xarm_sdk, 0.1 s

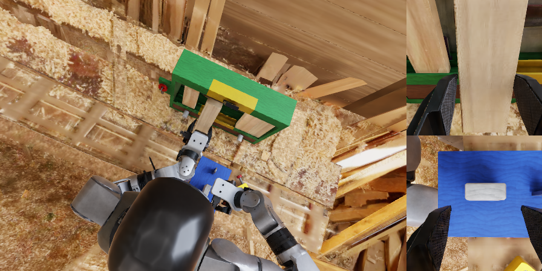R 145 -114 86, -10 51 -85, 100 5 -8, 63. L 320 23 114, 97 10 -21, 10 -99 -1, 47. Camera 71 32 857, 28 -3 -96, 46 -87 16
right.set_servo_cartesian([144.8, -114.4, 86.0, -174.4, -30.8, 89.9])
right.set_gripper_position(650)
left.set_servo_cartesian([320.3, 23.2, 114.4, -177.6, -77.9, 3.4])
left.set_gripper_position(489)

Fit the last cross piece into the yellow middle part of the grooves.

right.set_servo_cartesian([144.7, -114.7, 85.8, -174.4, -30.8, 89.9])
right.set_gripper_position(664)
left.set_servo_cartesian([324.9, 23.9, 114.8, -178.7, -78.5, 4.5])
left.set_gripper_position(20)
